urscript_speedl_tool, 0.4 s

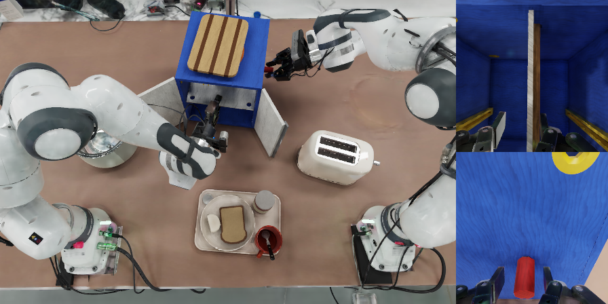R 160 901 684, -81 57 11, 14 0 99, 49. L -39 885 530, 36 0 93, 2 100 -1, 42. Camera 1036, 0 94 35, 100 0 0

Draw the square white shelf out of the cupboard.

speedl(in_tool([0.000, 0.000, 0.000, 0.00, 0.00, 0.00]), a=5) # right
rq_move(111) # right
speedl(in_tool([-0.001, 0.000, -0.001, 0.00, 0.00, 0.00]), a=5) # left
rq_move(249) # left
